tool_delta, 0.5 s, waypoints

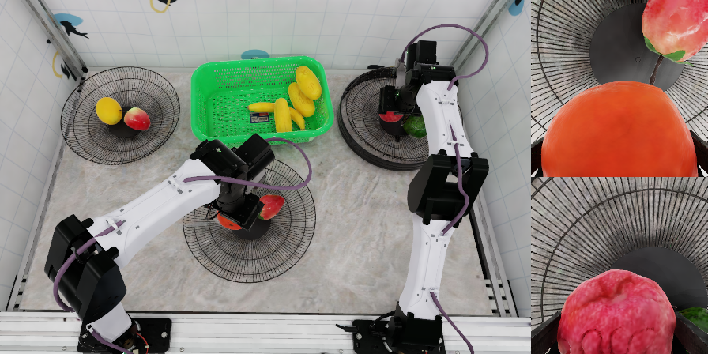R 353 787 573, 3 93 37, 100 0 -8, 61. L -67 743 255, 1 100 1, 87 0 -50, 74. Camera 857, 0 91 42, 100 0 0

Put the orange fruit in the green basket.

R518462410514518488459 L495499483501497499460
